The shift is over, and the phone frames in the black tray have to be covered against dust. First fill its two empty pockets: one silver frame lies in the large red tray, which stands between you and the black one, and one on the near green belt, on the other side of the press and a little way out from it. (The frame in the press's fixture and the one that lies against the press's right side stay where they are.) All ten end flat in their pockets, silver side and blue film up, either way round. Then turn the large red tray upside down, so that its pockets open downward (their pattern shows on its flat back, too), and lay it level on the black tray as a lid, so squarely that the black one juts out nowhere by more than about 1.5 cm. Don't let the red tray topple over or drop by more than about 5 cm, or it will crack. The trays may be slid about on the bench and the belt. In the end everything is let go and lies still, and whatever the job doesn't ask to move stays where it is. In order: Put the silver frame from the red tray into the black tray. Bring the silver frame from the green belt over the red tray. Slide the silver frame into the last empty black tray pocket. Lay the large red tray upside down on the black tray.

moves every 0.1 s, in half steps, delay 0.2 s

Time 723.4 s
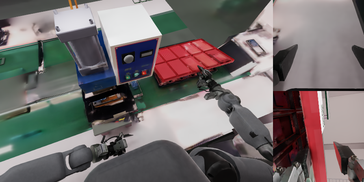C562 R606690393472521593495402521039e640645236 L495703274575560529536500407087e370613219

R502560494488500497500
R501550498490500497500
R500540500492500498500
R498534501494500498500
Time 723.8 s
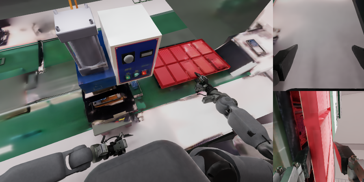C562 R606705390472532591492405531039e640644238 L495703274575560529536500407087e370613219

R498532501494500498500
R498532501494500498500
R499520502
R499512502
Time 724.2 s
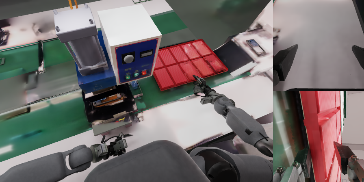C562 R606713390473537589490407536039e640644241 L495703274575560529536500407087e370613219

R504504485
R509502467
R513490456
R513478454
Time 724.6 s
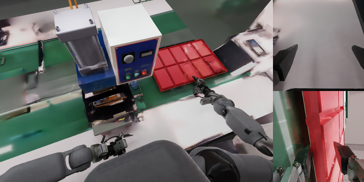C562 R607715388473538589489407536039e640644241 L495703274575560529536500407087e370613219

R509470469
R505468483
R500476494
R499490498
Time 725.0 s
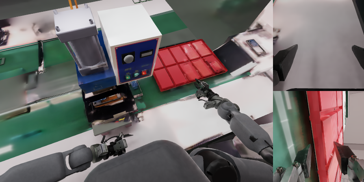C562 R609712381473538588489408537039e640642232 L495703274575560529536500407087e370613219

hold
hold
R496500507
R493500517
R489498532
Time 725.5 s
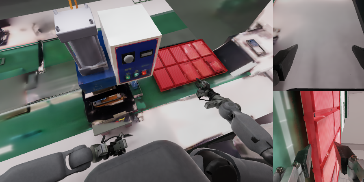C562 R609710381473538589490407536039e640642232 L495703274575560529536500407087e370613219

R487498544
R485498546
R486498542
R491500531
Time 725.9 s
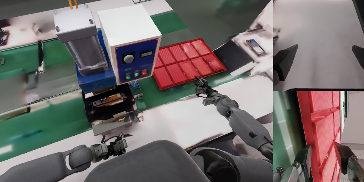C562 R607710387473538589490407536039e641642237 L495703274575560529536500407087e370613219

R494498521
R497500510
R498498506
hold
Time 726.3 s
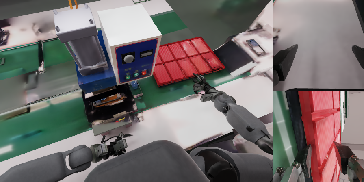C562 R606710392473538589490407536039e641642243 L495703274575560529536500407087e370613219

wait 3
R504496487
R508492471
R517466442499500502540
R524440426499502502540
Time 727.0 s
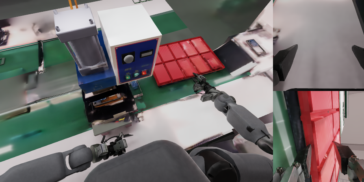C562 R606709392473538589490407536039e641642241 L495703274575560529536500407087e370613219

R528420425500502500539
R522416429500500500520
R516434451502500499509
R511458468
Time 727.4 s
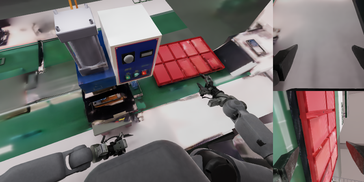C562 R610698378473539588490408537082e639641225 L495703274575560529536500407087e370613219

R505482483
R502494492
hold
hold
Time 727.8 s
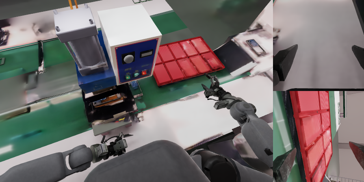C562 R612690373473538589490407536087e637639216 L495703274575560529536500407087e370613219

hold
hold
hold
hold
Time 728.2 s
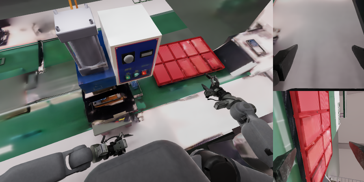C562 R612690373473538589490407536087e637639216 L495703274575560529536500407087e370613219

hold
hold
hold
hold
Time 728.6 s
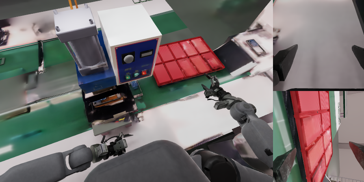C562 R612691373473538589490407536087e637639216 L495703274575560529536500407087e370613219

hold
hold
hold
hold
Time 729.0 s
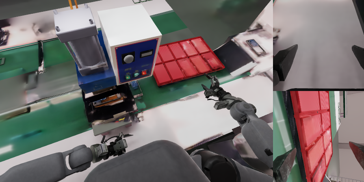C562 R612691373473538589490407536087e637639216 L495703274575560529536500407087e370613219

done
